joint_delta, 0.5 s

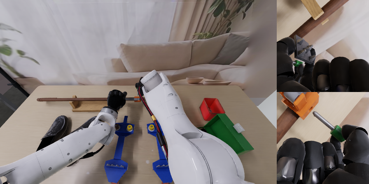R joints -40 -106 95 -35 -52 34 12, 695 -3 130, 44 81 -38, -53 58 62, 15, tips -5 -138 198, 11 -158 198, -4 -124 120, -5 -129 104, 21 -117 96. L joints 56 -64 -22 -72 72 38 6, 603 91 110, 55 -26 -79, 82 0 57, 30, tips -19 137 204, 3 170 193, -4 128 108, 4 136 94, 15 128 80. Camera 161 -10 622, 70 1 -72, 0 -100 -1

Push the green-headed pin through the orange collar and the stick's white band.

R479498495475497503505485i500500500m500500500r500500500 L500500500500500500500492t499500500i500501500l500500500
